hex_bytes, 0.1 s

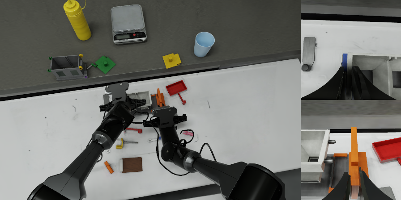R 43 725 267, -14 49 86, 99 0 15, 8. L -104 702 289, -8 82 57, 99 -1 15, 6. Camera 794, 0 92 38, 100 0 0

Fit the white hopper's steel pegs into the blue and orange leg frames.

807801800800800800FFF800800800800800800FFF
